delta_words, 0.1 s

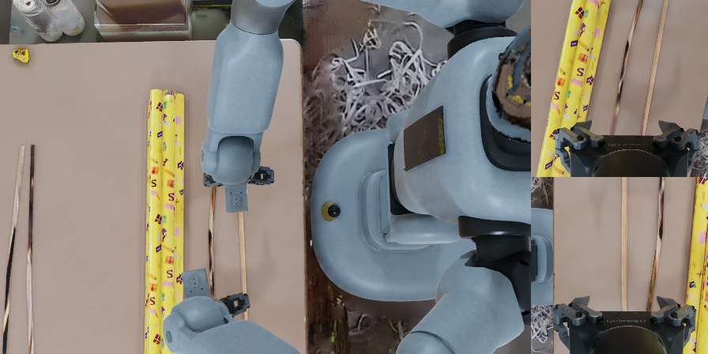R -56 1276 202, 0 100 0, -100 0 -4, 101. L -104 1227 -56, -1 100 9, 98 -1 22, 101. Camera 1361, 0 99 17, 100 0 0

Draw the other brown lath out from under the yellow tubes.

R right 1 up 6 away 3 tipaway 0 open 1 L right 0 tipaway 0 open 1
